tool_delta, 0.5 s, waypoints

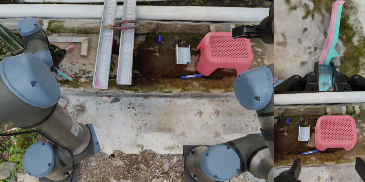R 346 562 398, 1 88 47, 100 1 -4, 88. L -414 936 477, -3 100 -6, -39 -6 -92, 19. Camera 973, -1 93 36, 100 1 0

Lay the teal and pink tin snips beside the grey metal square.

L499500505500500500515
